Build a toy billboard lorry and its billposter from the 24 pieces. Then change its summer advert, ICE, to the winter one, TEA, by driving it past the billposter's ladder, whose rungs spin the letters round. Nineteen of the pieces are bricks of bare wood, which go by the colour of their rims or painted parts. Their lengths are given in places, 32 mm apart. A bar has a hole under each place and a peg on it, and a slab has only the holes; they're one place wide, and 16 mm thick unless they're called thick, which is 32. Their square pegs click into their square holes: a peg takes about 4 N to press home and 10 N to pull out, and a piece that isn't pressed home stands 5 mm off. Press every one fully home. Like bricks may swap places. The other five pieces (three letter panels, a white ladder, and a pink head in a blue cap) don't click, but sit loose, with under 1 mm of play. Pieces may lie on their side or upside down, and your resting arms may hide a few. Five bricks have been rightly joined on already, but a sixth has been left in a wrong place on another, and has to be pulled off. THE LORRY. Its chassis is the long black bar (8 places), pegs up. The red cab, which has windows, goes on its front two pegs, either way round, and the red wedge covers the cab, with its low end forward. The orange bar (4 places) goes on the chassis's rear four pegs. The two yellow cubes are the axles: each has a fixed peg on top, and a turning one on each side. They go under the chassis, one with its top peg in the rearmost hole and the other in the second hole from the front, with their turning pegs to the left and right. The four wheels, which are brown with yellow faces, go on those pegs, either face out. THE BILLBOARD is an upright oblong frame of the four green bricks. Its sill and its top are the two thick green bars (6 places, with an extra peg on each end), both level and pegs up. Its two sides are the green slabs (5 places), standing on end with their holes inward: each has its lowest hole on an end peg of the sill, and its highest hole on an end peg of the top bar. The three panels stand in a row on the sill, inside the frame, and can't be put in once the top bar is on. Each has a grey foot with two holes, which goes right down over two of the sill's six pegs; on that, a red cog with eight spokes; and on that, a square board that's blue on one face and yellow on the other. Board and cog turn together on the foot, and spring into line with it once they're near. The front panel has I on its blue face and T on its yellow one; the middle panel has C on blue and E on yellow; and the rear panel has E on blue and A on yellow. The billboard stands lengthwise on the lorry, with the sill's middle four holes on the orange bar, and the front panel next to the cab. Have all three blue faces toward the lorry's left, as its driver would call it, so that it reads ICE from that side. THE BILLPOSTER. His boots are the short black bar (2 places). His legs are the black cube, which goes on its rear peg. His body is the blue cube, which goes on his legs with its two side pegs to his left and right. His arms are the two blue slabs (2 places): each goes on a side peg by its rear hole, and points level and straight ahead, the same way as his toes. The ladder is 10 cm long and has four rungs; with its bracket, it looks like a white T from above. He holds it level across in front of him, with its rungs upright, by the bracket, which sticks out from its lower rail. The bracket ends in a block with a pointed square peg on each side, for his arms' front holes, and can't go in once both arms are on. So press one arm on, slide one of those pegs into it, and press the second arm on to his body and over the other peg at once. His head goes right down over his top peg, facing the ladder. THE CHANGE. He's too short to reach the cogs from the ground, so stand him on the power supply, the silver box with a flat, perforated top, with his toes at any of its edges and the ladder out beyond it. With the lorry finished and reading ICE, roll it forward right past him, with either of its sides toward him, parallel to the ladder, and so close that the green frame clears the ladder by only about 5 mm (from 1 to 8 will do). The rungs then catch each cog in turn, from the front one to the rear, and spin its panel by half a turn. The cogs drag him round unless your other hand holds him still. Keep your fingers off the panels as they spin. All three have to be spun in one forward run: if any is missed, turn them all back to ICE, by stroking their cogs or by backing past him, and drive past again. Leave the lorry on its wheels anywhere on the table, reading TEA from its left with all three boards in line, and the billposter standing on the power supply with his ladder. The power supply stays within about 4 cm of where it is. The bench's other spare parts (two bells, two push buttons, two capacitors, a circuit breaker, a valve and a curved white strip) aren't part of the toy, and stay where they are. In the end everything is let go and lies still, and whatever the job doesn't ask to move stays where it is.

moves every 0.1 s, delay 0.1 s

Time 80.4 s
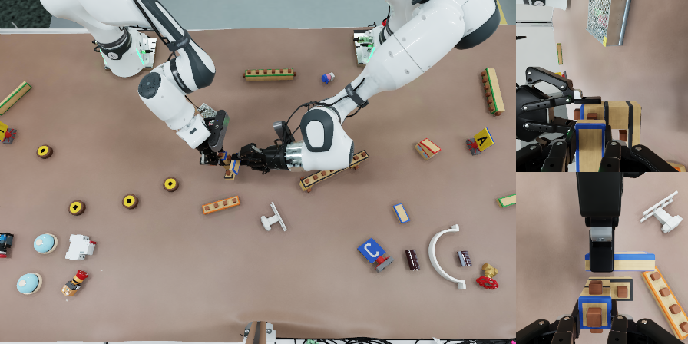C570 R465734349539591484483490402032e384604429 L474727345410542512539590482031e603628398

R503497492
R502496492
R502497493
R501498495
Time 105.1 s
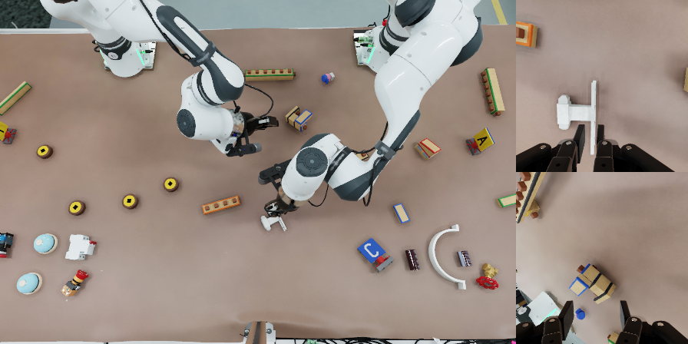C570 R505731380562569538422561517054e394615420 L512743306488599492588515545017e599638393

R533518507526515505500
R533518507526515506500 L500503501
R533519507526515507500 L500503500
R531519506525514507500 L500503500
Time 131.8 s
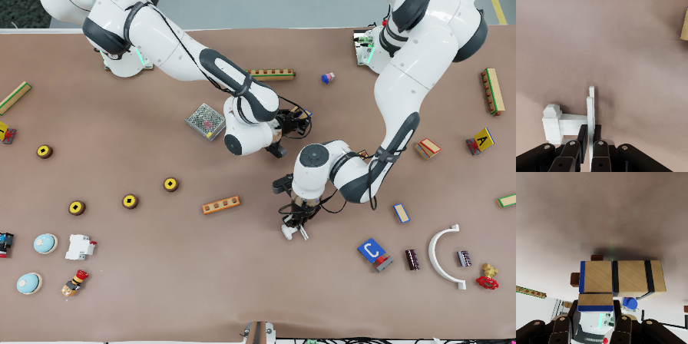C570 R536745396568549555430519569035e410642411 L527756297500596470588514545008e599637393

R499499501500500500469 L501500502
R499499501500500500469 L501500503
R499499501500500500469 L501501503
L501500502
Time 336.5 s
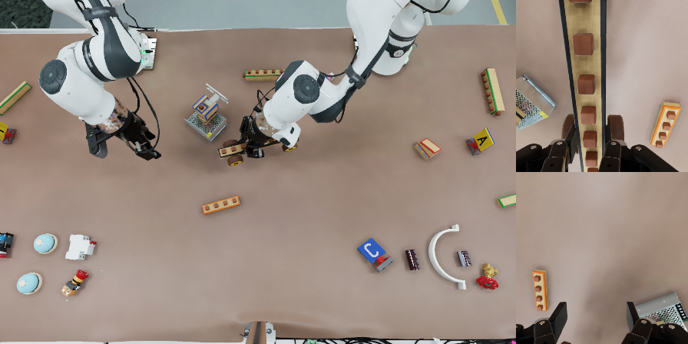C570 R416711349526597500462510592068e366592450 L479728355455589501523512403031e588613419

R501500498 L487537494491523491490
L489529495493518492490
R501502500 L492524495495512494490
R501502500 L496519495496508496490
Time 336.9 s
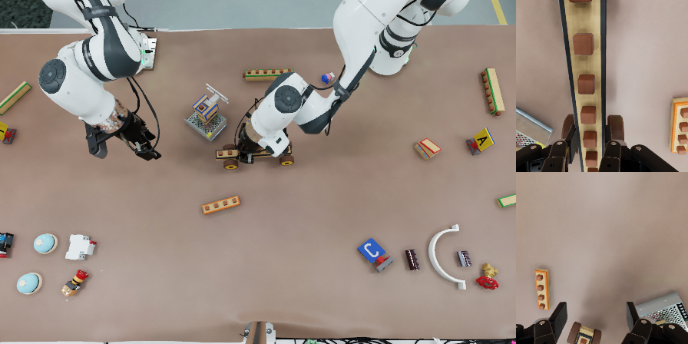C570 R417711349526596500462511592068e366592450 L476737355461592502506505400031e583618415

R501502500 L498516495497506496490
R500502500 L500514495497505497490
R500502500 L500512495497504497490
R500502500 L499509496498503497490
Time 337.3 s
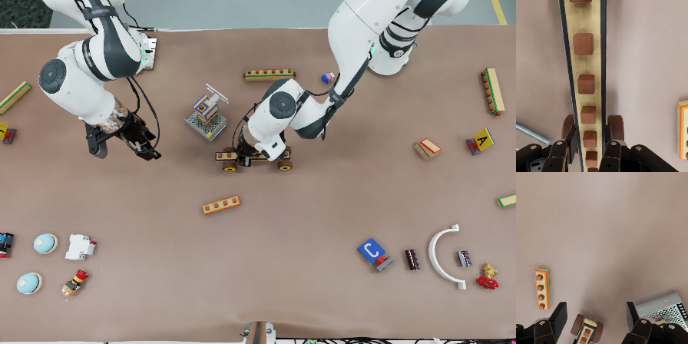C570 R417711349526597500461510592068e366592450 L475743355463593503501504400031e581622414

R500502500 L499509496498502498490
L498509496498502498490
L499507496497502498490
L499507495497502498490
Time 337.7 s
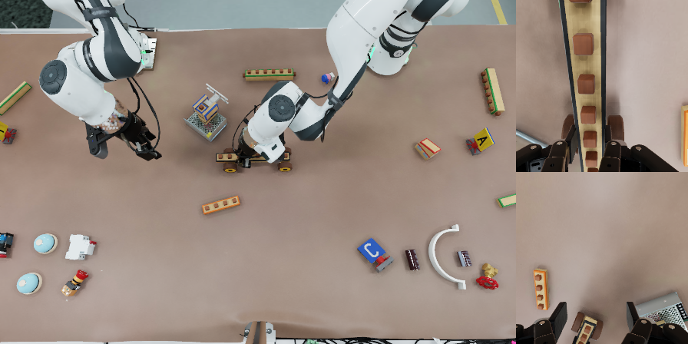C570 R417711349526597500461510592068e366592449 L476745355463593504501504400031e580623413

L499506495497502498490
L498505495497502498490
L499504495497502498490
L499504495497502498490
L500504495497502498490
L500504495497501498490
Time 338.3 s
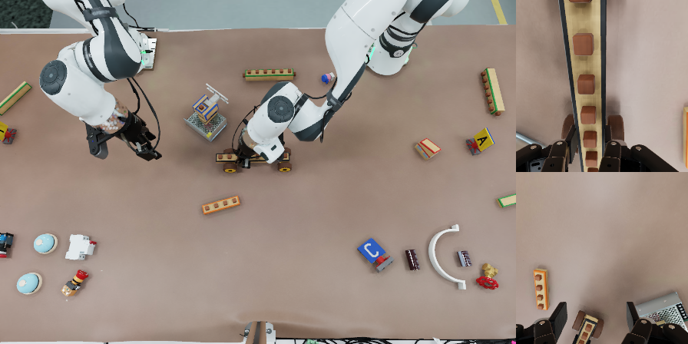C570 R417711349526597500461510592068e366592449 L475746355464593504500504400031e580624413

L499503495
L498501497
L498500498
hold
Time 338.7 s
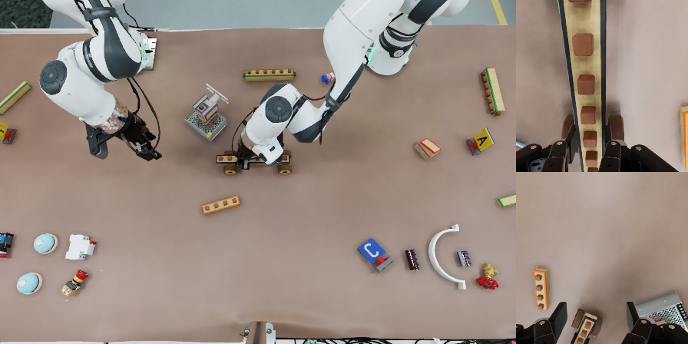C570 R417711349526597500461510592068e366592449 L475747354465594502498501400031e579625413

hold
hold
hold
hold
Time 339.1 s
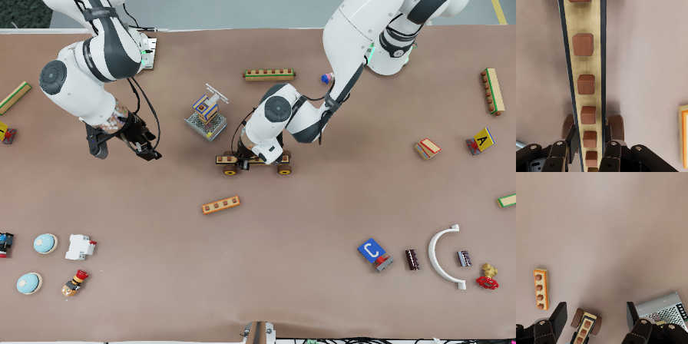C570 R417711349526597500461510592068e366592449 L475747353465594501500501400031e579625413

hold
hold
hold
L501499501500501500517
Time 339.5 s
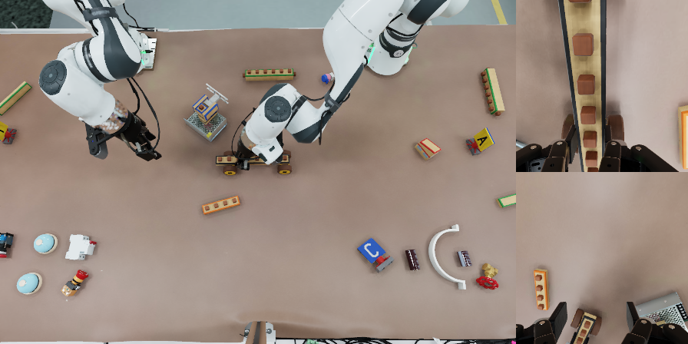C570 R417711349526597500461510592068e366592449 L475747353465594501500502400031e579625413

L501499501500501500517
L501499501500501500517
L501500502500501500510
R511508492500501502500 L500491501
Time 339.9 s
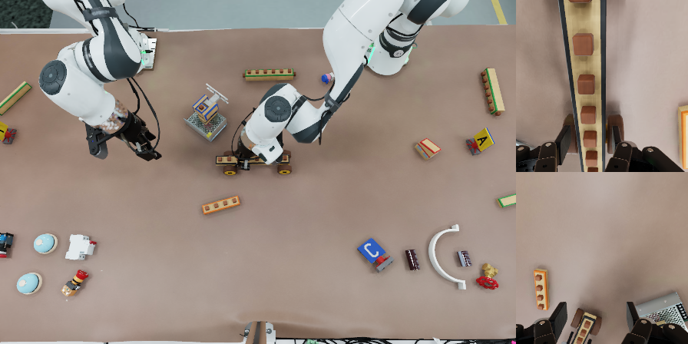C570 R417711349526597500461510592068e366592448 L475747353465594501500501400048e579625413

R521516485500502503500 L500483501
R529522478500503505500 L499476502
R535527472500504506500 L507472503
R538529470500504506500 L516470505
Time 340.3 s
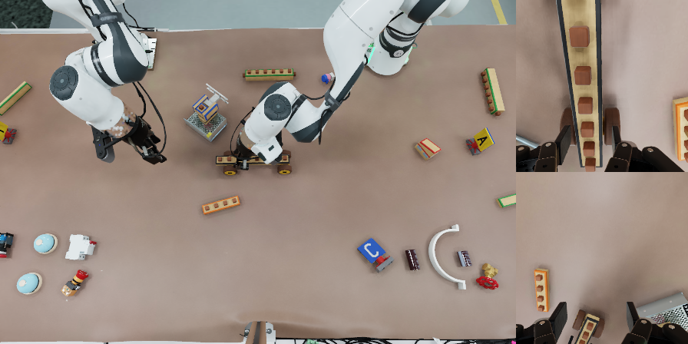C570 R422715345523597501461508592068e368594442 L474742352464593500500500400048e580623414

R538529469500505506500 L522471506502500498500
R537528469500505505500 L537476508503500496500
R537526469500505505500 L549480510503500496500
R536525469499505505500 L557483511503500495500
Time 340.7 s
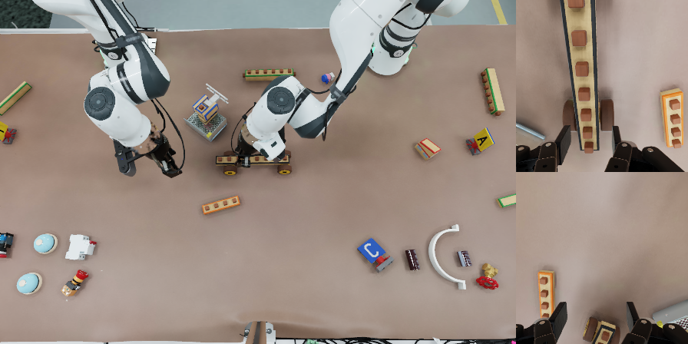C570 R432724338517599502463505593068e373600430 L478735351465594499500499400048e583618416

R536524469499505506500 L561484512502501495500
R535525469499505506500 L562483514502502496500
R535524470500505506500 L561483514502502496500
R534525471500505506500 L560482515503502496500
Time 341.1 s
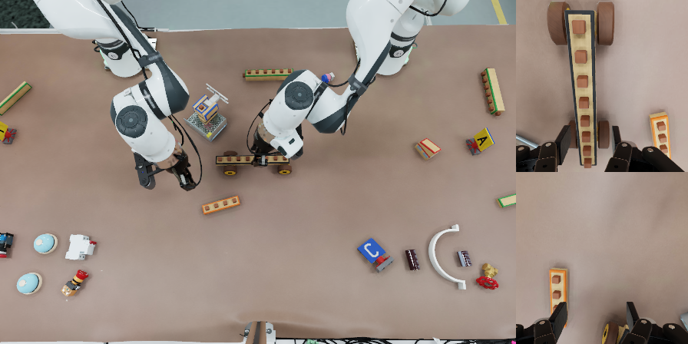C570 R443731331512599500465504594068e379609420 L493732350469595499501499400048e590611420

R534524470500505506500 L559482515503502496500
R534524470500505507500 L558482515503502497500
R534524470500505507500 L558482514502502497500
R535524470500505507500 L558483514502501497500
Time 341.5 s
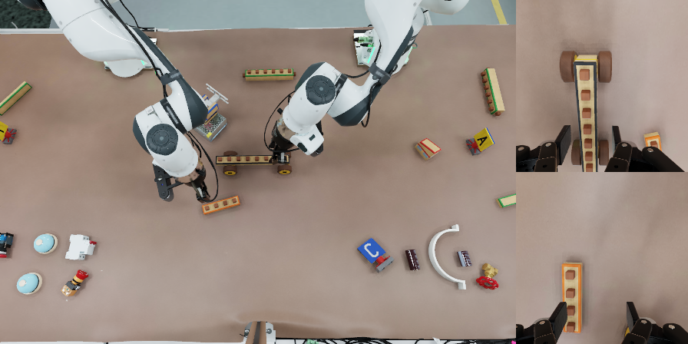C570 R452739324506600501468501595068e387619412 L508727350473596499501499400048e596605425

R535524469499505506500 L558483514502501497500
R526517476499505504500 L558482515502501497500
R515510482499504503500 L557482515502502498500
R506502489499503502500 L557482514502502498500
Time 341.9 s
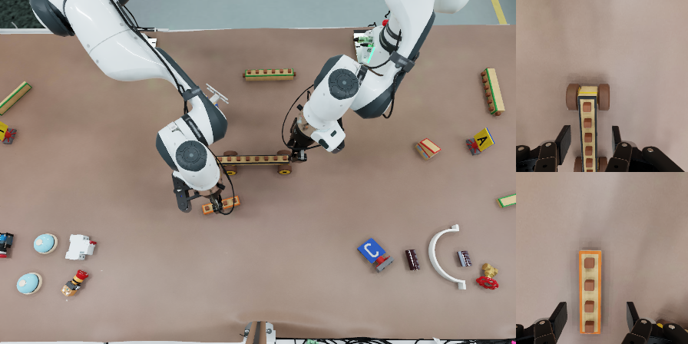C570 R461746318501600501470500595068e394629407 L523724350477597499501499400048e602600431

R500497493499503502500 L556482514502502498500
R498494496499503501500 L556482514502501498500
R499495498 L554482514502501498500
R499496499 L554482515502501498500
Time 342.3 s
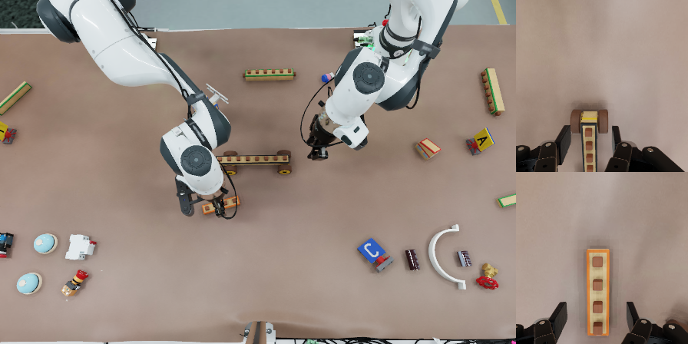C570 R461745316501600500471500596068e395632405 L538720350481598499501499400048e608596437

R499498501 L554482515502502498500
R500498502 L551483514502502498500
R500499502 L539486514
R501499502 L534488513
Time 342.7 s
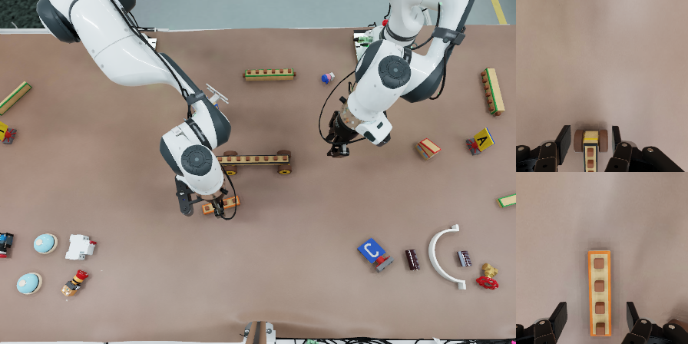C570 R461745315500600500473500596068e395632405 L550716351483599499502499400048e611593443

R500499502 L529490513
R500499502 L527491512502502499500
L525491512
L522491511
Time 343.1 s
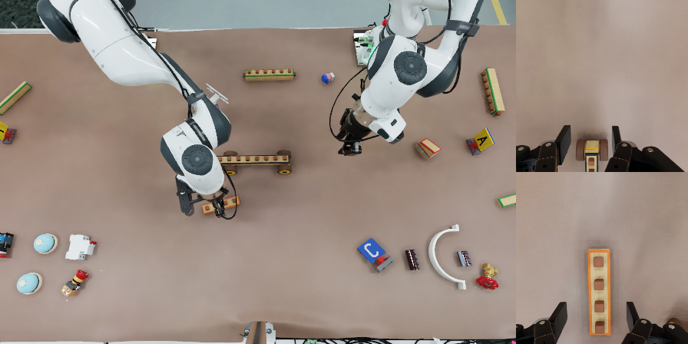C570 R461745316500600500472500596068e395632405 L557714351485599499502500400048e614592446

R498499501 L520492511
R498499501 L519493511
L518494511
L518494511
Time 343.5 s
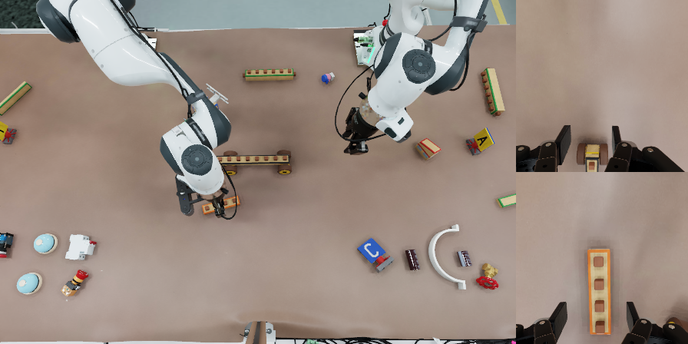C570 R461745316500600500473500596068e395632405 L561713351485599500502500400048e615592448

L517493510501503499500
R499501502 L514494510
R499501502 L512494510
L510495510
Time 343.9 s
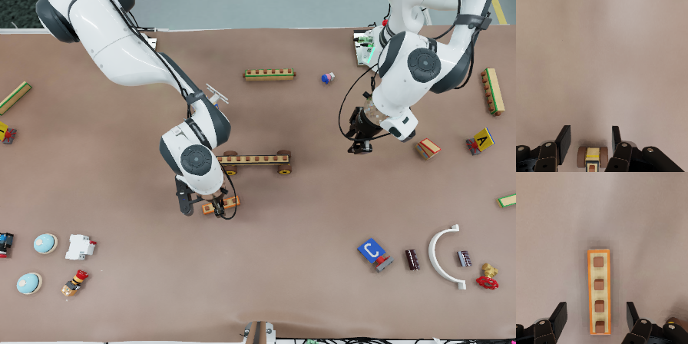C570 R461745316500600500473500596068e395632405 L563712351486599499502500400048e615591449

L509496510
L509497510
L509497510
L508496509
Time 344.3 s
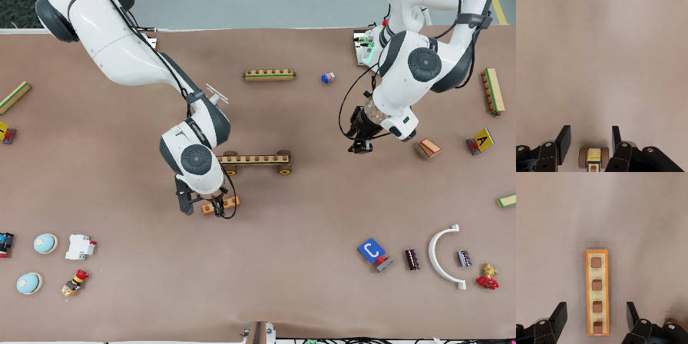C570 R461745316500600500473500596068e395632405 L564712352486599500501500400048e616591450

L506496506
L502497504
L500499501
L498501500
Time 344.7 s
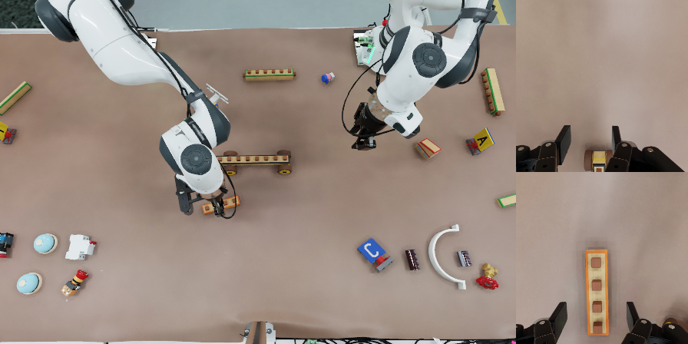C570 R461745316500600500473500596068e395631406 L566710354486599500499500400048e616591452

L497502499
L497502498
L497502498
L497502498
L497502498
L497502498
L497502498
L497502498
R500511499 L497502498
R500520499 L498501498
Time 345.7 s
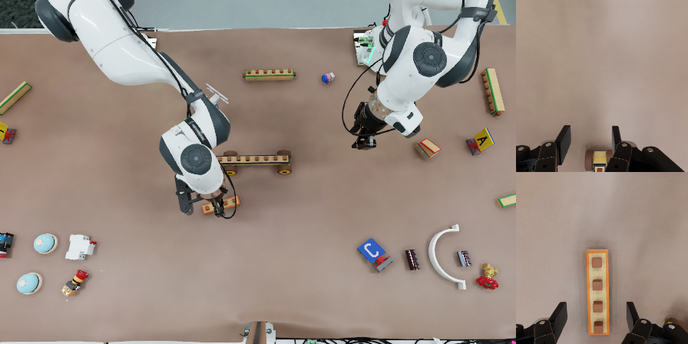C570 R461745316500600500473500596068e395632405 L566711355486599501500501400048e616591453

R501526499 L498501498
R501523498 L498500497
R501522497 L498499497
R501519496 L498499497
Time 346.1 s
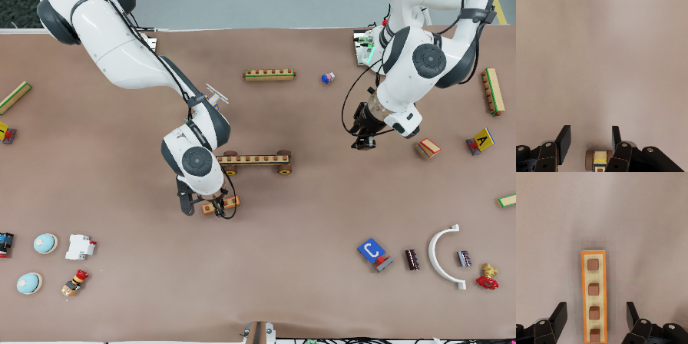C570 R461750317501600500472500596068e395633405 L566711355486599501500501400048e616591452

R501516495 L499499498
R501515495
R501514495
R501514495
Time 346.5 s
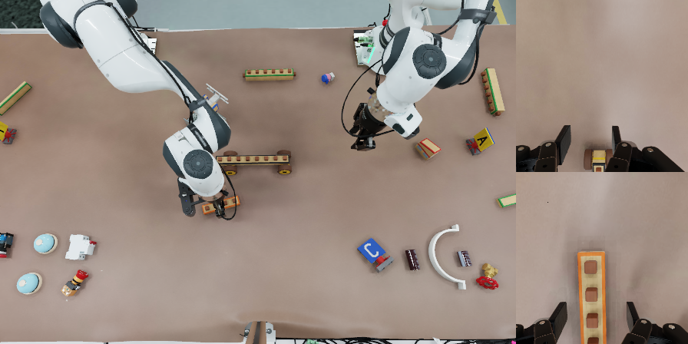C570 R460754317501600500473500596068e395635404 L565711354486599501500501400048e616591452

R502514495
R502513495
R502511494
R502508494
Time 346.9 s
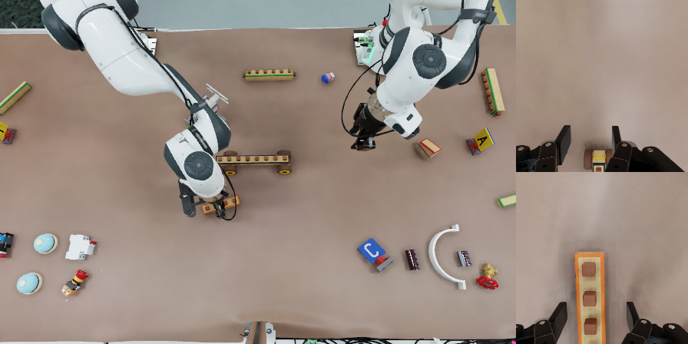C570 R460757318501600501473500596068e396636403 L565711354486599501500501400048e616591452

R502506494
R502504494
R502504494
R502504494
R502504494
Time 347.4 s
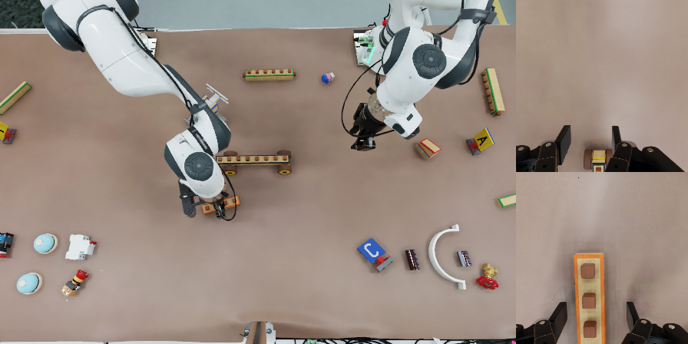C570 R460757317501600500473500596068e396637403 L565711354486599501500501400048e616591452

R503503495
R504502496
R503501498
R502500499
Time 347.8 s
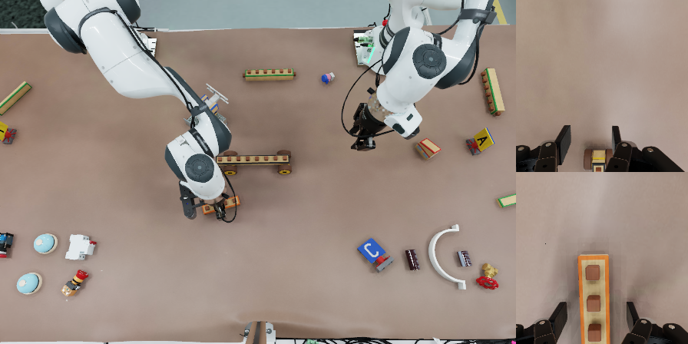C570 R461758316501600500473500596068e396638403 L565711354486599501500501400048e616591452

hold
R499499501
R498499502
R498499502
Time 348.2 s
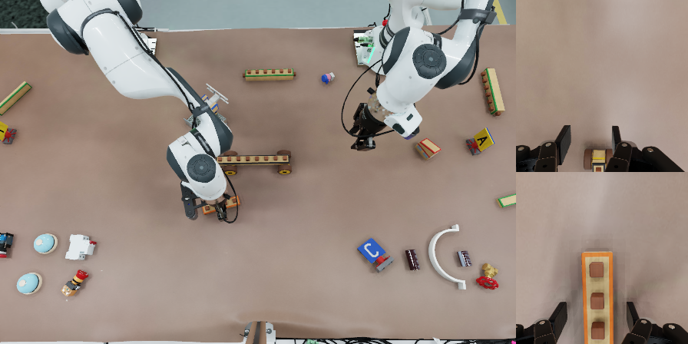C570 R461758315500600499472501596068e397639403 L565711354486599501500501400048e616591452

R498499502
R498499503
R499499502
R499499502
R499499501
R500498501501500500460
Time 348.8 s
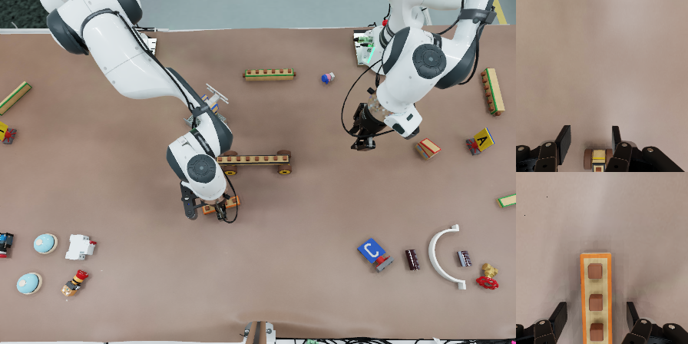C570 R461759316500600500472500596068e397639403 L565711354486599501500501400048e616591452

R500498501501500500460
R500498501500500500460
R501499500500500500460
R500500501500500500464
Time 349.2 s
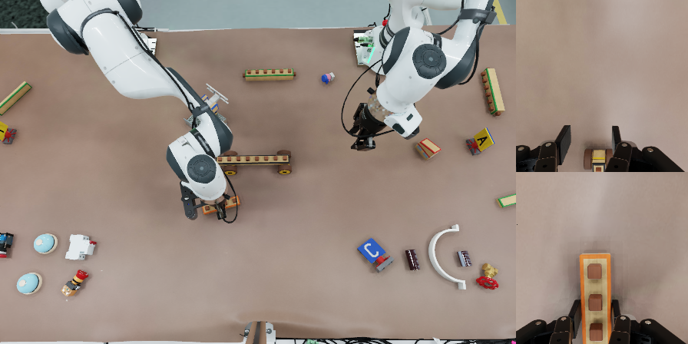C570 R461758316500600500472500596034e397639403 L565711354486599501500501400048e616591452

R500500501500500500469
R500500501500500500469
R500500501500500500469
R501487501
R501475501
R506463506
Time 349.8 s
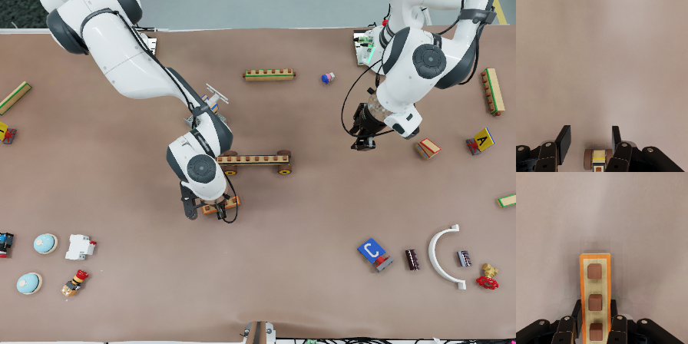C570 R461757316500600500472500596032e397637403 L565711354486599501500501400048e616591452

R512455512500502500490
R515458516
R519461522501505499490
R521464526501506499490
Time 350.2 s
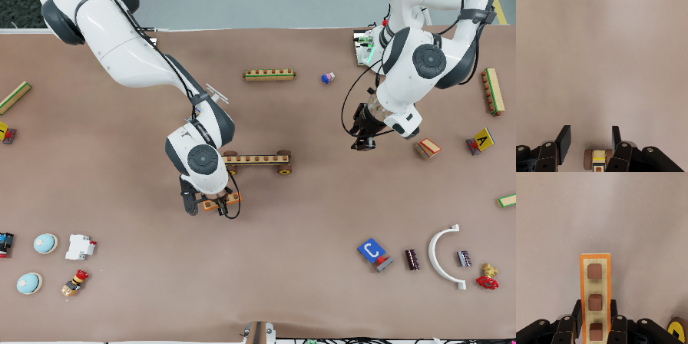C570 R465744317499600499472501596032e397633406 L565711354486599501500501400048e616591452

R522465529502507499490
R516476524502506499490
R520482528502507498490
R524488531502508498490
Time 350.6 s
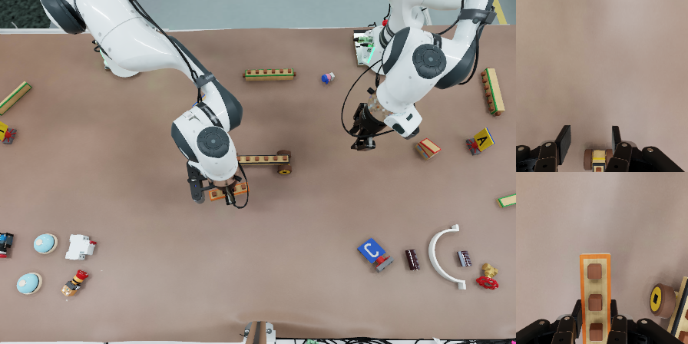C570 R471735322499600499476501597032e399629410 L565711354486599501500501400048e616591452

R529490536502509498490
R533493540502510499490
R535495542502510499490
R536497542502510499490
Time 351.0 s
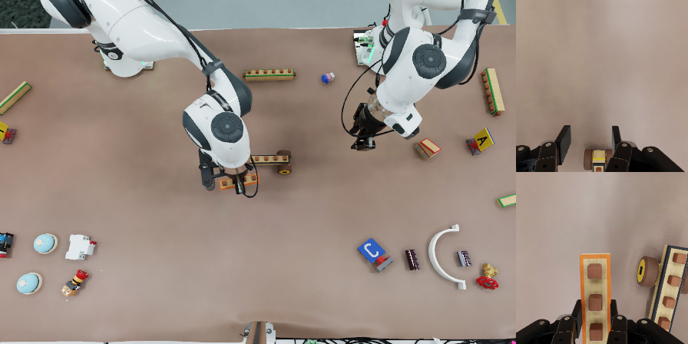C570 R481733331499600499482501598032e402627414 L565711354486599501500501400048e616591452

R524499531502508499490
R523499529502508499490
R524499528501509498490
R529499532501510498490
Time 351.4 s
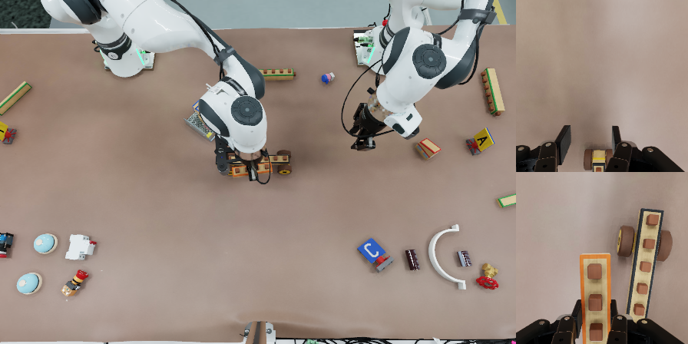C570 R489733339499600499487501599032e405627417 L565711354486599501500501400048e616591452

R524499526501508498490
R526500526501508498490
R524502523501508498490
R524502521501508498490
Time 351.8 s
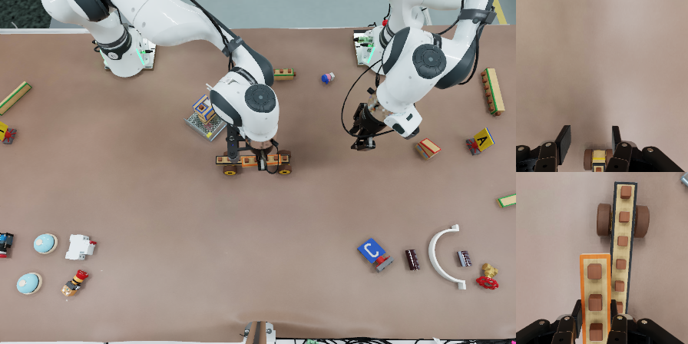C570 R496733347500600499493501600032e408627419 L565711354486599501500501400048e616591452

R523503518501507498490
R520504514501506498490
R515508508501505498490
R511512503501505498490
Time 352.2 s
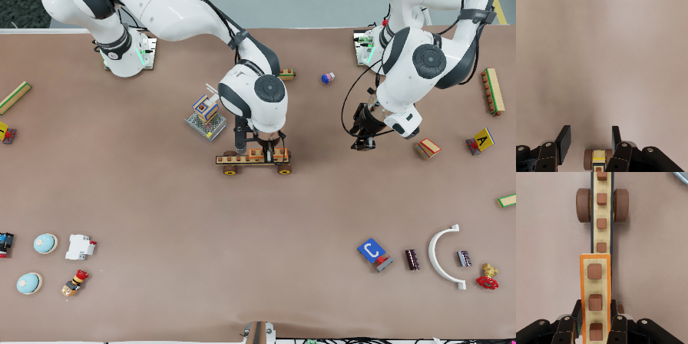C570 R501733353500600500497500600032e410627421 L565711354486599501500501400048e616591452

R508514499501504498490
R508516498501504498490
R509515498500504498490
R511515498500503497490
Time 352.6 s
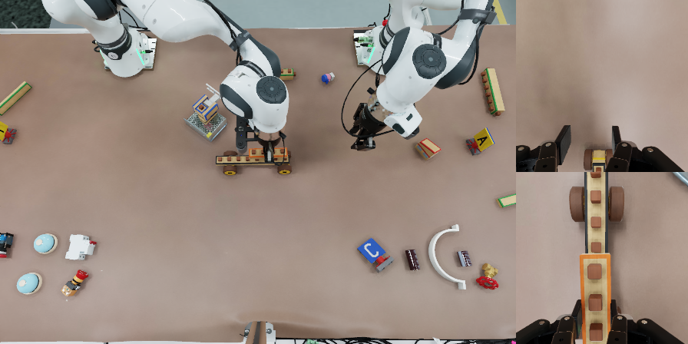C570 R501735354499600501498499600032e410628421 L565711354486599501500501400048e616591452

R512513498500503497490
R511510497500503497490
R511508497500503497490
R510505497500503497490
